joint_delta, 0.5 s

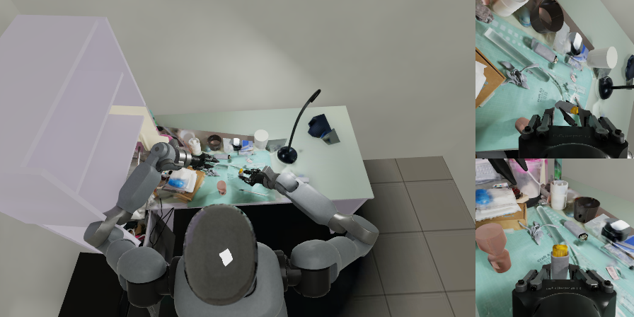R joints -36 46 -29 89 40 -19 -16, 540 -58 48, 50 65 -57, 80 -60 1, 29. L joints 28 -47 11 -92 -151 37 -58, 541 65 169, 25 -62 -74, 24 -70 67, 41. Camera -114 -34 1335, 50 -1 -86, -5 -100 -2

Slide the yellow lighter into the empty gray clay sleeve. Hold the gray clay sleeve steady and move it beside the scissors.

R495507494488494511500472 L479516535500492489523502
